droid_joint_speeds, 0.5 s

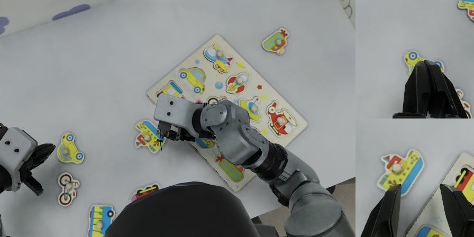R joints -34 -18 25 -30 -15 77 54, 261 -25 56, 34 56 -75, 84 -54 -2, 39. L joints -19 55 9 -5 -9 36 -74, 280 211 82, 38 -60 -71, -85 -53 0, 0. Camera 107 3 712, 23 -8 -97, -32 -95 0

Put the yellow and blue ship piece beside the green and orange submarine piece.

[-0.09, 0.07, 0.12, 0.08, 0.01, -0.01, -0.01, 0.52, 0.00, 0.00, 0.00, 0.00, 0.00, 0.00, 0.00, 1.00]
